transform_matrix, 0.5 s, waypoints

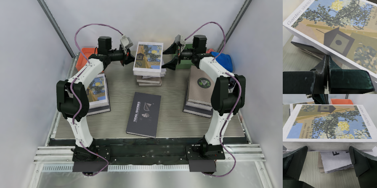R 475 -103 237, 15 98 -11, 99 -14 5, 93. L 492 70 224, 38 -87 -31, -92 -39 -4, 0. Camera -112 24 853, 50 1 -87, -1 -100 -2
right matrix: -0.035 0.988 0.149 0.475 0.118 -0.144 0.983 -0.103 0.992 0.052 -0.111 0.237; gripper: 0.093
left matrix: 0.088 -0.921 0.379 0.492 -0.303 -0.387 -0.871 0.070 0.949 -0.038 -0.313 0.224; gripper: 0.000

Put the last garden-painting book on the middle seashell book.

right matrix: -0.150 0.976 0.161 0.316 0.129 -0.142 0.981 -0.067 0.980 0.167 -0.105 0.239
left matrix: -0.030 -0.980 0.196 0.318 -0.250 -0.183 -0.951 0.056 0.968 -0.078 -0.240 0.239
